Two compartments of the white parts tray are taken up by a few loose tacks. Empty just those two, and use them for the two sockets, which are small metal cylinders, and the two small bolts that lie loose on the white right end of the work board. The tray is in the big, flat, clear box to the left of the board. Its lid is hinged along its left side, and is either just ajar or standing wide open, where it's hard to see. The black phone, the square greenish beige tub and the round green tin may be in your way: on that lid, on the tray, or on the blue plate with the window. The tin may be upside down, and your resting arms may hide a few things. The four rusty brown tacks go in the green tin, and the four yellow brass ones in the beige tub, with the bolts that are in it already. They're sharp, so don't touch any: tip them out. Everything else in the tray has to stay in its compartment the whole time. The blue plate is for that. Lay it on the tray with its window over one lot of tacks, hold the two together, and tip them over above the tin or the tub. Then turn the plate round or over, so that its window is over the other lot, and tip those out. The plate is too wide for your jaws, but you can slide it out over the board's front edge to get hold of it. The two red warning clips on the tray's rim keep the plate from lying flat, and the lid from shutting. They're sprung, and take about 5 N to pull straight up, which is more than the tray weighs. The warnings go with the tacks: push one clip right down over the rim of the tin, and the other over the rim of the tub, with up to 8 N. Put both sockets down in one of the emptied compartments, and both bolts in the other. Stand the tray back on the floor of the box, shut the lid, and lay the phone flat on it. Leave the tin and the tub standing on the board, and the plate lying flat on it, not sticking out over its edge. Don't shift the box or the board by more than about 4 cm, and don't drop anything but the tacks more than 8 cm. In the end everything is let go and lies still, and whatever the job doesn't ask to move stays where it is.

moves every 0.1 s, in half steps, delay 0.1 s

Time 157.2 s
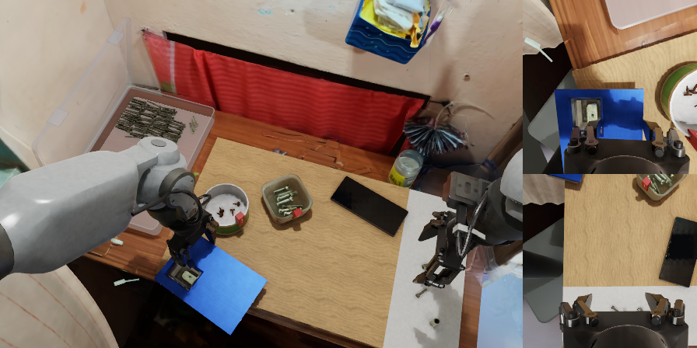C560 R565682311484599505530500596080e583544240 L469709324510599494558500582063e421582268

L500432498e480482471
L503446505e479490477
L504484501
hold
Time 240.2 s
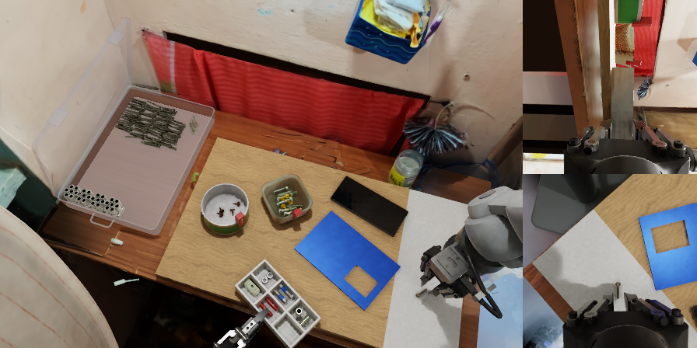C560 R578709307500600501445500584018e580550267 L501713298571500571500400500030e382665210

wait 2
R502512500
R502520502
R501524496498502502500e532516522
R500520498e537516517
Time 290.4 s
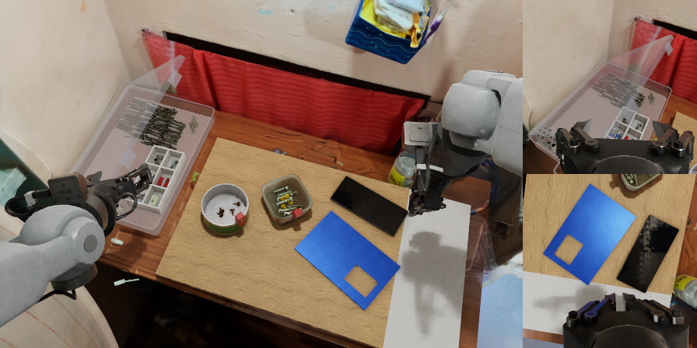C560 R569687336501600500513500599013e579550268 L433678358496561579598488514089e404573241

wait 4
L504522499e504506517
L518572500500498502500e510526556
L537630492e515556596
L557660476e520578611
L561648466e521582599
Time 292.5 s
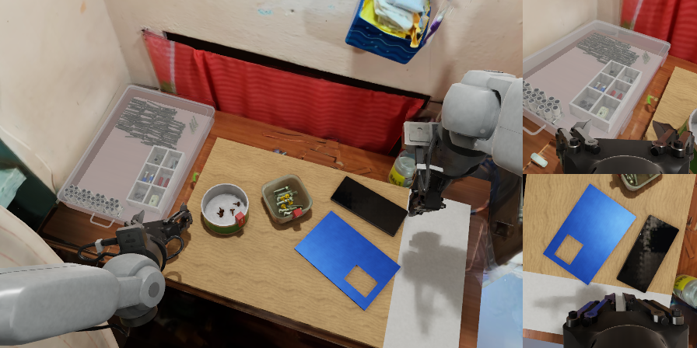C560 R569687336501600500513500599013e579550268 L446712353495561579598489515089e408591264

L500500500
hold
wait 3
L498478502e497484487
L500434502e494456462
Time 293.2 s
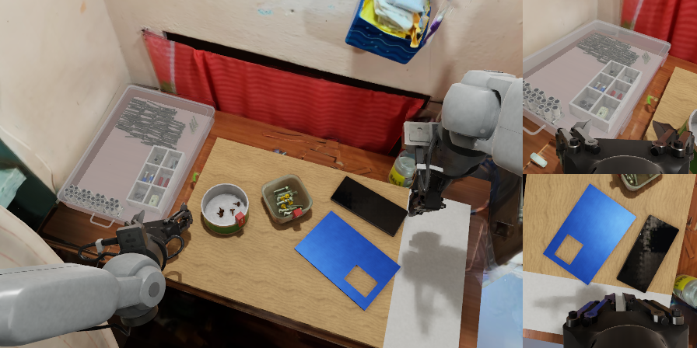C560 R569687336501600500513500599013e579550268 L445711353494561579598489515089e407591263

L503416503e494448454
L503446505e498470473
L500488498
hold
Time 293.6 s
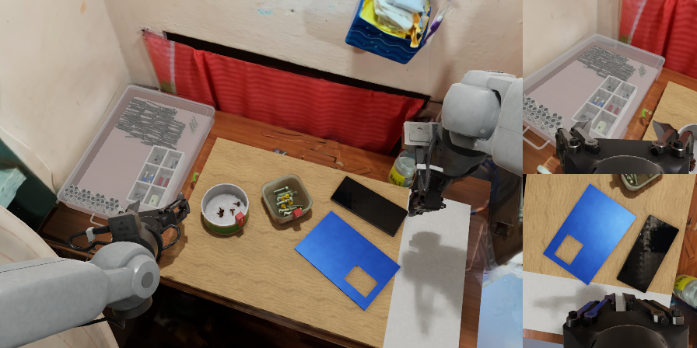C560 R569687336501600500513500599013e579550268 L446700354495561579598489515089e406584257

hold
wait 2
L497494497500502502500e501492494
L495480487497506505500e507470479
L490462471492512508500e515442458
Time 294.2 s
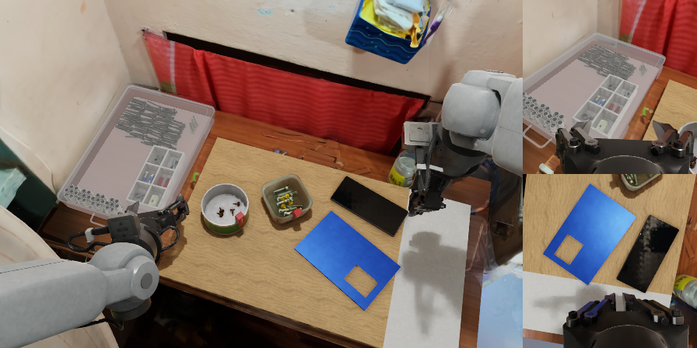C560 R569687336501600500513500599013e579550268 L445700352495562579599490514089e407582256

L484448451488514510500e527418436
L472438434483512511500e533408415
L467436417481510512500e539408398
L464436406481508510500e544414385
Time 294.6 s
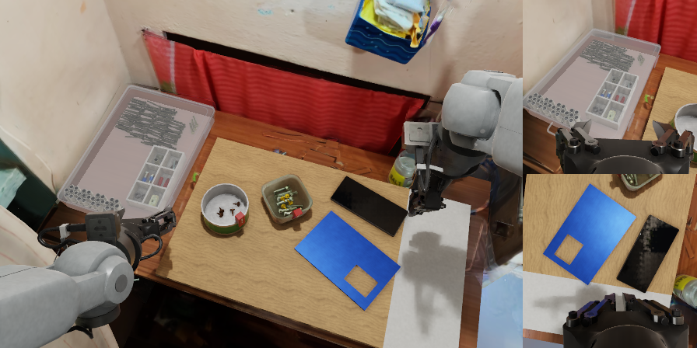C560 R569687336501600500513500599013e579550268 L441690341497570571600498506089e412567242

L468442396481504504500e546426379
L472446397484498500500e545442381
L481456410486496499500e541458392
L489468428488498497500e531474417
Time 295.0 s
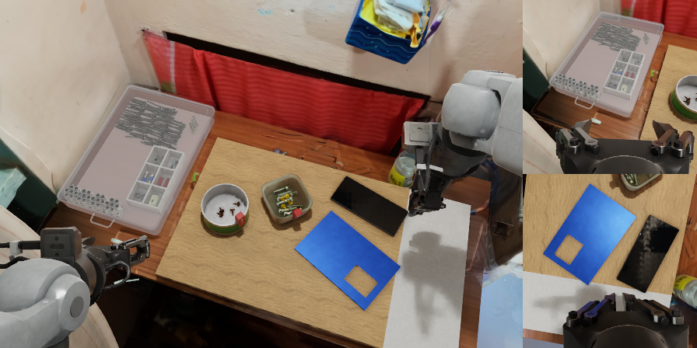C560 R569687336501600500513500599013e579550268 L436679320497579561600501504089e420553220

L496480456495498497500e520486447
L498492483e509494477
L499500496
hold
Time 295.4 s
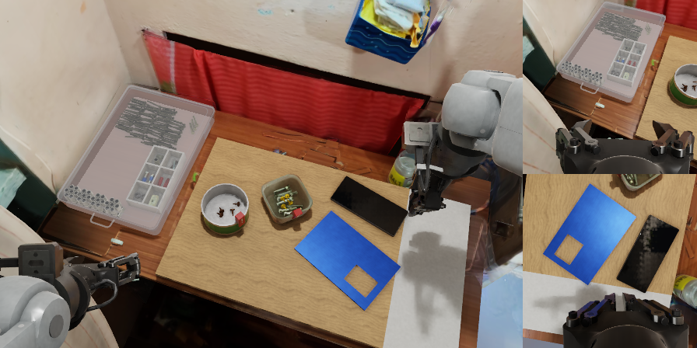C560 R569687336501600500513500599013e580550268 L435676312497581558600499505089e424550210

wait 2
R490510500501502506500e503502505
R466536505501506521500e507510522
R445566508501516539500e515524544
R438582519503526550500e523536563
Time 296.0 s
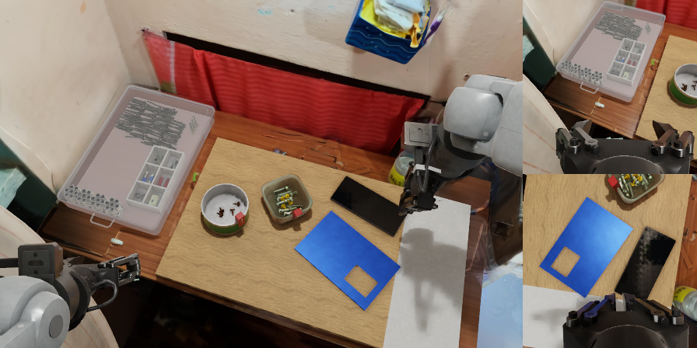C560 R562691338489599503515499599013e580552271 L435676312498582558600499505089e424550210

R449582536509538551500e525544569
R474574554514548548500e525548569
R506562557514552540500e525548563
R530550550512546527500e522542548
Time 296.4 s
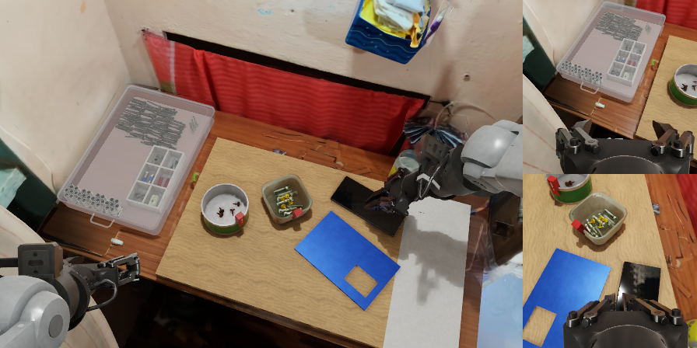C560 R552704350457588521542499591013e584559283 L435676312498581558600499505089e424550210

R531534527507530514500e516528530
R517518506501512504500e507512514
R504506499
R502502498
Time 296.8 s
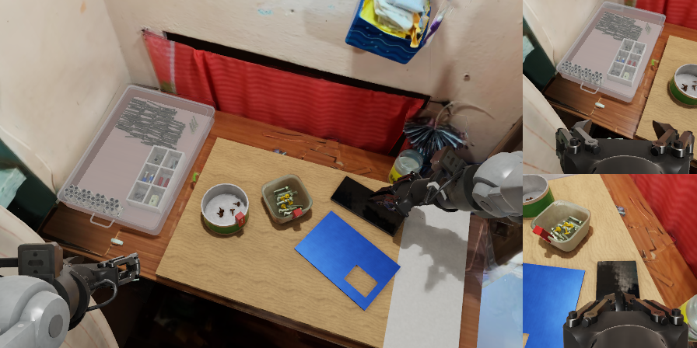C560 R556709355454582533558499582013e587564289 L435676312498581558600499505089e424550210

hold
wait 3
R500504498498500500540
R500504498498500500540
R500504500500500500540
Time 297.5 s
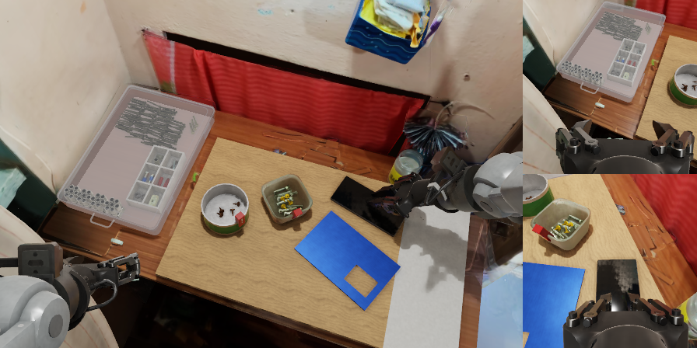C560 R557709355454582533558500582033e587564289 L435676312498581558600499505089e424550210

R498502502500500500540
R498512502500500500535
R498520502500500502523
R498522500500500502509
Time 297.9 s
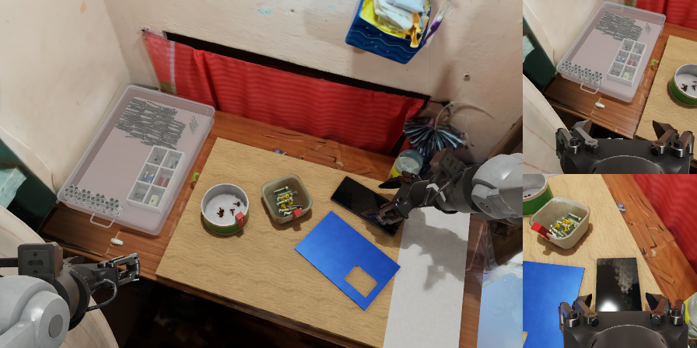C560 R557711355454582533558500582084e587565290 L435676312498581558600499505089e424550210

R500518500
R498514500
R498514502
R498514502
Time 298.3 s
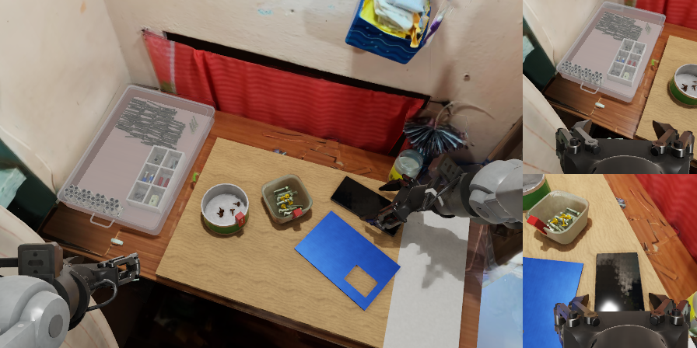C560 R557715355453582533558501581089e588568293 L435676312498581558600499505089e424550210

R498514502
R498508502
hold
hold
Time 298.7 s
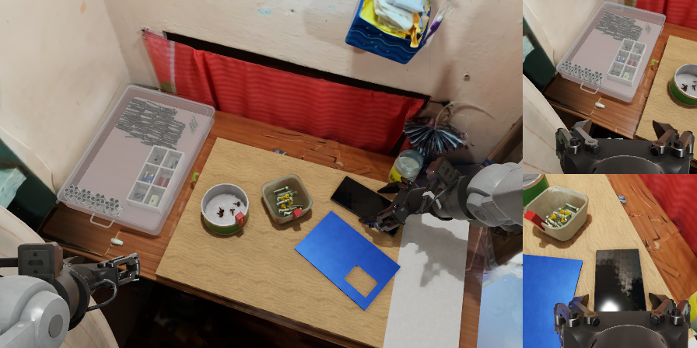C560 R557717355453582533558501581089e588569294 L435676312498581558600499505089e424550210

hold
hold
hold
hold
R500500500500500500460
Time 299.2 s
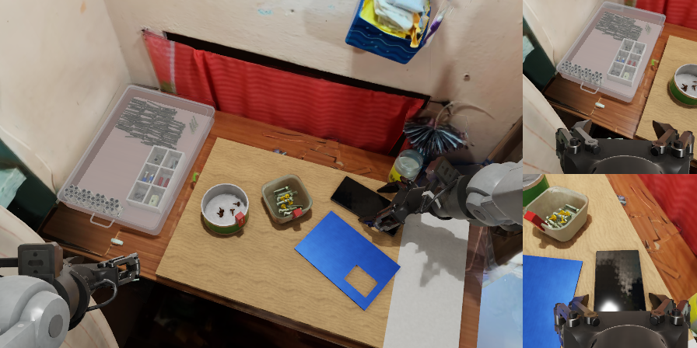C560 R556717355453582533558500582089e588569294 L435676312498581558600499505089e424550210

R500500500500500500460
R500500500500500500460
R500500498500500500460
R500500498500500500460
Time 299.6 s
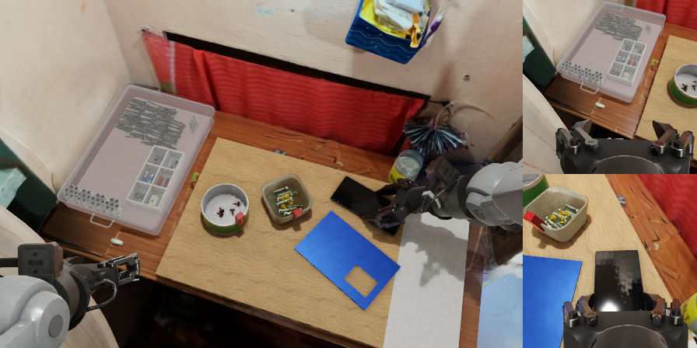C560 R556717355453582533558500582073e588569294 L435676312498581558600499505089e424550210

R500500498500500500460
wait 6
R500458500
R500416500
R497388512
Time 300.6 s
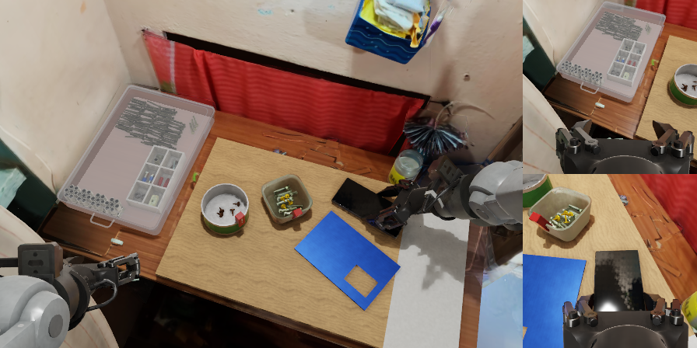C560 R557713353453583531558502582073e588566291 L435676312498581558600499505089e424550210

R499386514
R499428512
R499470512
R499494504
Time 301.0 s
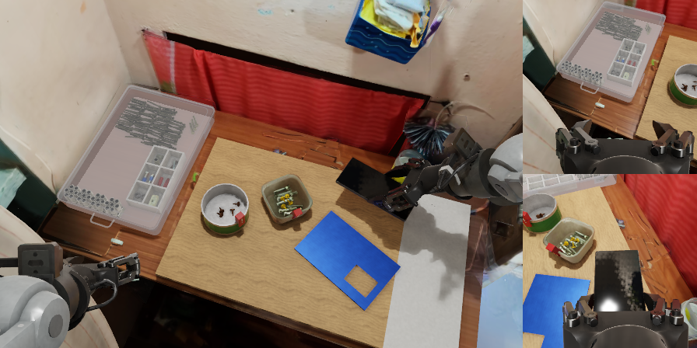C560 R557696355453582533558500582073e586557279 L435676312498581558600499505089e424550210

hold
R500496502
R500496502
R499498504
R497498503
R497498503
R499496504
R499496504
R497498503
R497498503
R499496504
R499496504
R497498503
R497498503
R499496504
R499496504
R499498504
R499498504
R497498503
R497498503
R499496504
R499496504
R490496510e498500500
R470492524503504503490e500502502
R439484544509508506490e503504505
R411476552510510508490e505506505
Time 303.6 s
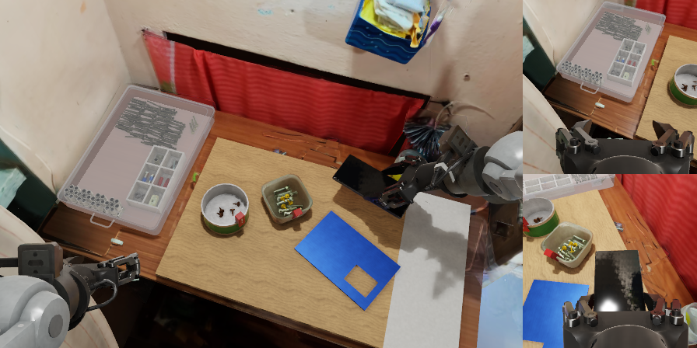C560 R553695358454581535560500580073e586557279 L435676312498581558600499505089e424550210

R386470550510512510490e508506508
R371462545508514512490e510508508
R362456531506514512490e512510511
R359450518506512512490e512510511
